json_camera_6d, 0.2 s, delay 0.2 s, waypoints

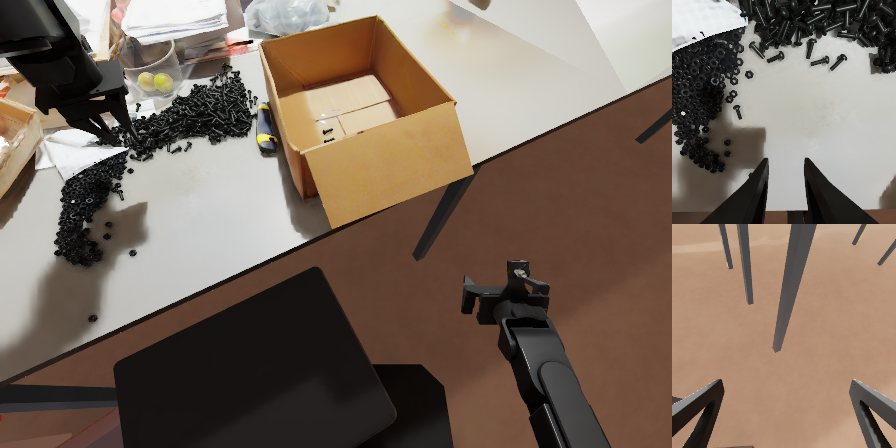R 320 116 611, 11 -44 89, 99 -4 -15, 99. L -335 -142 467, -1 49 87, 91 -36 22, 27. Base. Camera 455, -1 -50 -87
{"right": {"position": [0.320, 0.116, 0.611], "rotation": [-0.100, -0.899, -0.426, 0.988, -0.042, -0.146], "gripper": 0.099}, "left": {"position": [-0.335, -0.142, 0.467], "rotation": [-0.418, -0.794, 0.441, 0.908, -0.358, 0.216], "gripper": 0.027}, "base": [0.000, 0.000, 0.000]}

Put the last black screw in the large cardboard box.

{"right": {"position": [0.319, 0.116, 0.611], "rotation": [-0.110, -0.904, -0.413, 0.988, -0.054, -0.144], "gripper": 0.099}, "left": {"position": [-0.375, -0.109, 0.483], "rotation": [-0.418, -0.794, 0.441, 0.908, -0.358, 0.216], "gripper": 0.027}, "base": [0.000, 0.000, 0.000]}
